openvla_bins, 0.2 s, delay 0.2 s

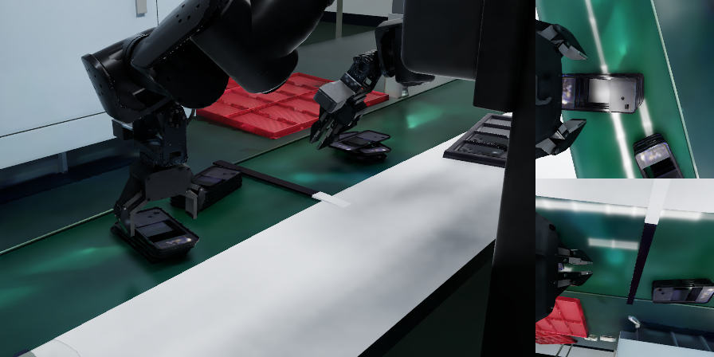R 112 -82 1446, -44 69 57, -70 -66 26, 13. L -174 87 1103, -6 91 42, 81 -20 55, 106. Camera 502, 0 -94 -35

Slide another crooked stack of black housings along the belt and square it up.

128 128 128 128 128 128 28 125 148 135 119 130 124 251
